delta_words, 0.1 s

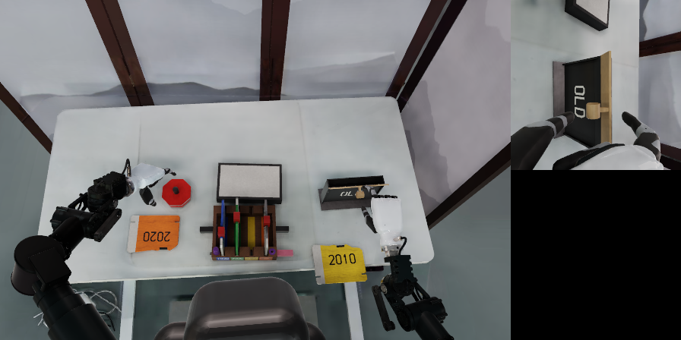R 318 1103 440, -39 66 64, -5 -71 70, 53, tips -33 120 188, -38 187 193, -34 130 137, -57 132 135, -75 133 133. L -246 1168 488, 43 87 -23, 48 0 88, 92, tips 55 103 187, 57 208 184, 48 129 136, 70 131 131, 89 132 128. Camera 1275, 2 90 43, 100 -2 0

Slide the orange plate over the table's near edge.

R right 0 close 1t500500500i500500500 L left 40 down 20 near 33 tipnear 1 cw 6 tipleft 10 open 1
